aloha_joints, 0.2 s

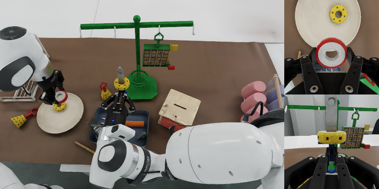R joints 60 15 17 -122 -98 91 135, 383 92 234, 99 -10 1, -10 -99 0, 12. L joints -43 -34 27 -145 18 115 -103, 386 369 172, 1 1 -100, 99 -16 1, 62. Camera -14 -2 856, 52 2 -85, 3 -100 0
[-0.743, -0.587, 0.477, -2.532, 0.321, 2.000, -1.803, 0.71, 1.054, 0.253, 0.291, -2.125, -1.706, 1.597, 2.365, 0.14]

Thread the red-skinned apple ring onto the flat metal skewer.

[-0.819, -0.595, 0.456, -2.315, 0.257, 1.758, -1.659, 0.71, 1.054, 0.253, 0.291, -2.125, -1.706, 1.597, 2.365, 0.00]
